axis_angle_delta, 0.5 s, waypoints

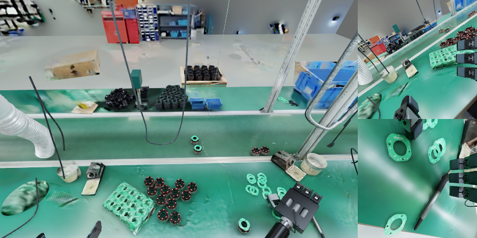R 364 -472 24, 8 -17 -98, -2 98 -17, 97, tips -117 -48 140, -146 -156 135, -122 -179 135, -95 -196 128. L 218 409 141, 89 29 -35, 30 -95 -3, 114, tips -111 41 144, -161 174 130, -136 197 130, -109 215 122. Base. Camera 41 2 816, 75 0 -66, 0 -100 0

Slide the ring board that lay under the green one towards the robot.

right position: -2.0 -0.2 0.0; rotation: 0.02 1.00 0.02 0.4; gripper: 9.6; thumb: 0.0 0.0 0.0; index: 0.0 0.0 0.0; middle: 0.0 0.0 0.0; ring: 0.0 0.0 0.0
left position: 0.0 0.0 0.0; rotation: -0.53 -0.44 -0.73 0.2; thumb: 0.0 0.0 0.0; index: 0.0 0.0 0.0; middle: 0.0 0.0 0.0; ring: 0.0 0.0 0.0
base: 0.0 0.0 0.0
